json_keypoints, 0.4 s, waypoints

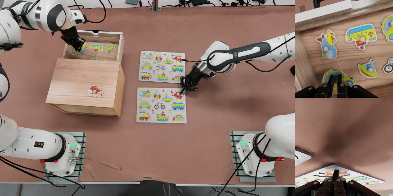R 323 -153 17, -54 54 -64, -71 -70 1, 0. L 522 443 198, -12 4 -99, -32 -95 0, 12. Camera -52 39 1041, 31 2 -95, 0 -100 -2
{"right": {"points": [387.5, -217.8, 94.5, 329.9, -145.8, 17.1, 315.6, -159.8, 17.2]}, "left": {"points": [536.7, 438.3, 316.7, 517.0, 428.2, 197.6, 527.2, 458.7, 197.7]}}

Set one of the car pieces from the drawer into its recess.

{"right": {"points": [391.9, -210.6, 75.0, 334.7, -137.8, -2.1, 320.4, -151.8, -2.1]}, "left": {"points": [494.3, 380.4, 382.5, 476.9, 375.2, 263.4, 483.5, 394.4, 263.3]}}
